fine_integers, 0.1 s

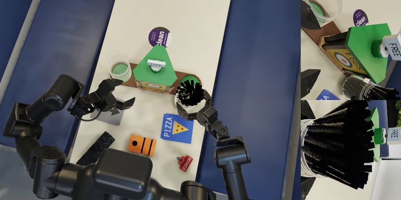R 420 -164 109, 57 71 -42, 78 -62 0, 100. L 372 86 161, 51 -45 -73, -66 -75 -1, 84. Camera 166 -68 1259, 17 4 -98, 22 -98 -1
42001,-16385,10940,-20813,-10012,-13379,9978,37181,8550,16090,25329,-9669,9984,8437

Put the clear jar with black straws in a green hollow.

45717,-16881,11369,-20563,-10291,-13351,5830,37617,7627,16370,24820,-11053,9284,8470
